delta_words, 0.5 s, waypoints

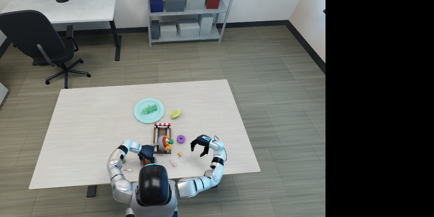R 198 1065 398, -48 57 -67, -81 1 59, 46, tips -56 54 113, -54 109 120, -62 49 36. L -116 1146 371, -10 98 -17, 92 3 -38, 56, tips 5 48 125, 6 115 132, 42 42 54. Camera 1215, -1 83 56, 100 1 0

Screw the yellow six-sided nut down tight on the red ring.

R right 0 tipaway 0 open 2t500501500i500499500 L right 10 up 10 away 4 ccw 23 tipright 1 open 7t500501500i500499500
